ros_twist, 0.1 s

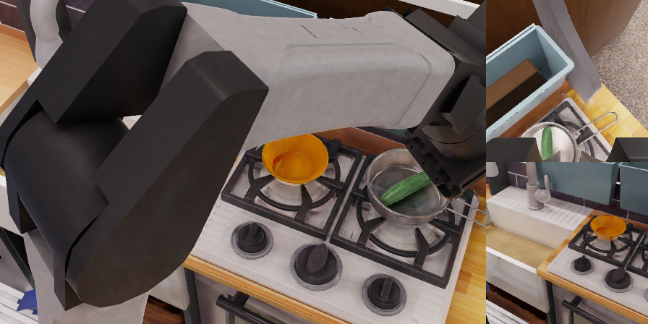R 379 -209 90, 48 -32 -82, -62 -78 -6, 24. Camera -44 -174 613, 54 26 -80, 43 -90 0

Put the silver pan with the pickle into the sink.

twist: {linear: {x: -0.016, y: -0.020, z: 0.003}, angular: {x: 0.20, y: 0.11, z: -0.01}}
gripper: {position: 0.025}
